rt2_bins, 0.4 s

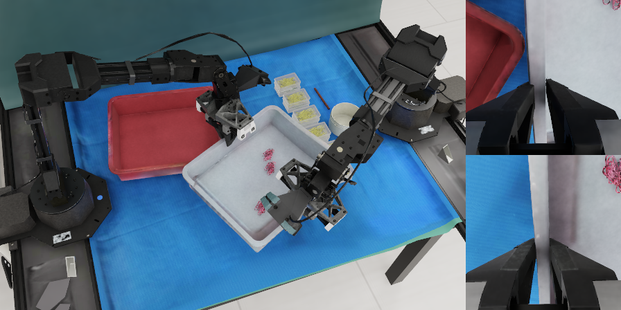R -248 -29 155, 15 8 -99, 91 39 17, 7. L -19 61 153, -17 -7 -98, -90 -40 18, 6. Camera -646 269 1039, 54 -19 -82, -32 -95 1

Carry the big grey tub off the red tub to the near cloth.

0 105 117 83 127 126 116 255 107 111 82 130 129 115 255
